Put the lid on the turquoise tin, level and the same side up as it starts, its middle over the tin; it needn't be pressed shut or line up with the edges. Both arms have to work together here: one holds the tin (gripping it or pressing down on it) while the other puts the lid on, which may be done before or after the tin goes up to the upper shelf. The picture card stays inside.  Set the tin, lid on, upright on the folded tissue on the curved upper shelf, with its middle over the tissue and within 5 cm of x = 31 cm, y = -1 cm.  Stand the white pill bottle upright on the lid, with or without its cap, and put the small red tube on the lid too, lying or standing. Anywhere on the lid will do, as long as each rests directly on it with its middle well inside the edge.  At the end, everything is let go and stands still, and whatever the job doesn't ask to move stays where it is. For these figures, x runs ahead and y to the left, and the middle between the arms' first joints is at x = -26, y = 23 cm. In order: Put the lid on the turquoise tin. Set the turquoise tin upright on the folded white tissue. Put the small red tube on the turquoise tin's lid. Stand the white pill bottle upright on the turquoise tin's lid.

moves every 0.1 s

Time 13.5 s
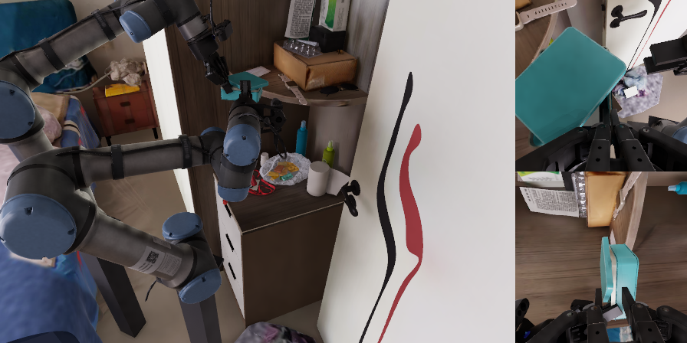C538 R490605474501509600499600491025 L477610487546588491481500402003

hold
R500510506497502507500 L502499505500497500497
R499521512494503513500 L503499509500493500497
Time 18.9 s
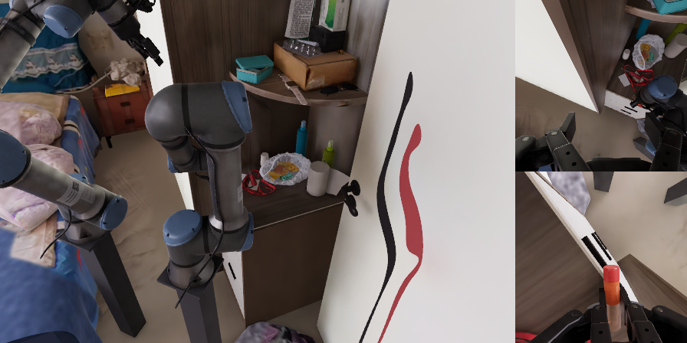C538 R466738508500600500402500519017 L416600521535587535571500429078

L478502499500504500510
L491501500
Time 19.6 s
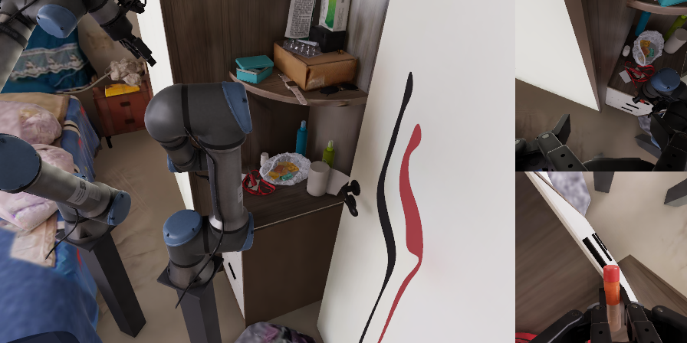C538 R466738507500600500402500519017 L410601520536587534568500427088

R500457503
R501446504500499500490
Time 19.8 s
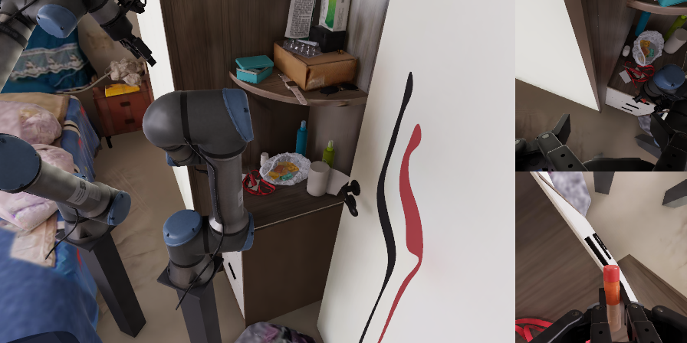C538 R466729507500600499402500519017 L410601520536587534568500427088

R502436510500496500490
R503434515500494500490
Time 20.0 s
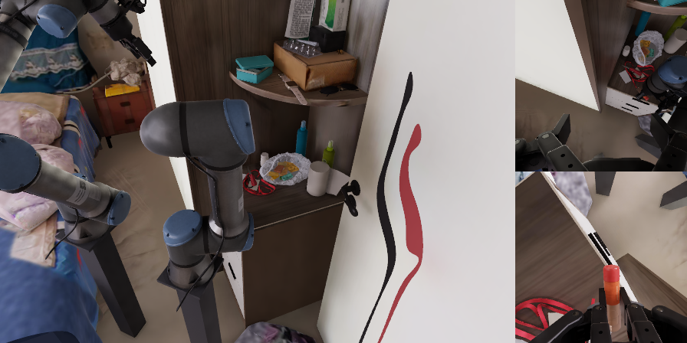C538 R467720508500600499401500517017 L410601520536587534568500427088

R504432521501493500490
R504431523501493500490
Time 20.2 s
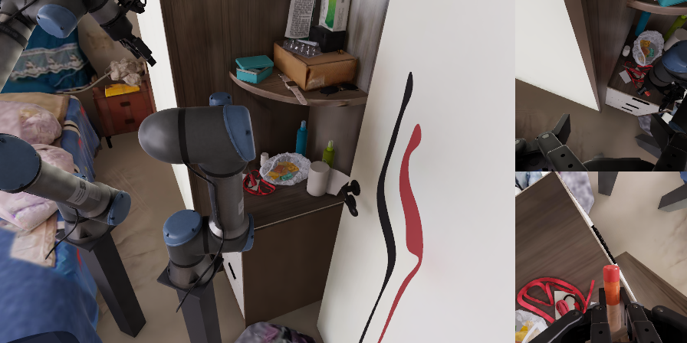C538 R467705513500600499401500512017 L410601520536587534568500427088

R505431521501492500490
R506430519500492500490
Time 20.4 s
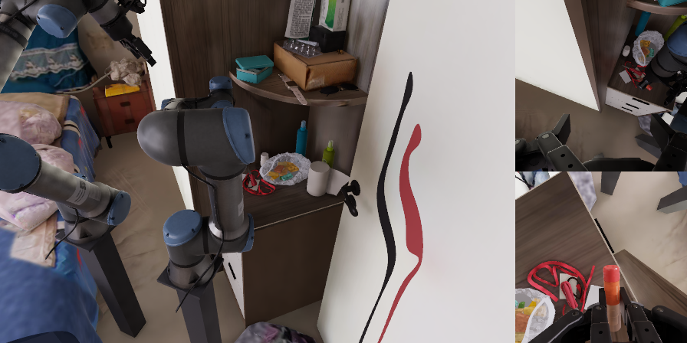C538 R468693517500600500400500506017 L410601520536587534568500427088

R507429514500493500490
R507428511500494500490
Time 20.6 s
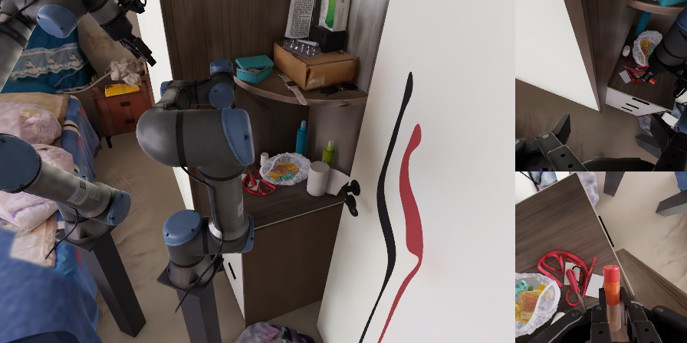C538 R470680519500600499400500502017 L410601520536587534568500427088

R508429505501494500490
R508428502501494500490
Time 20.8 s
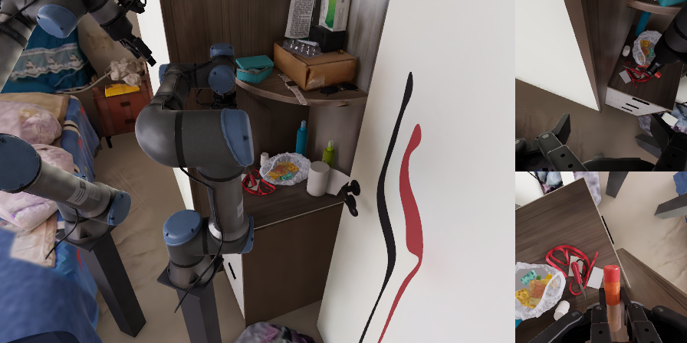C538 R471667520500600500400500498017 L410601520536587534568500427088

R509427498501494500490
R508427498500495500490
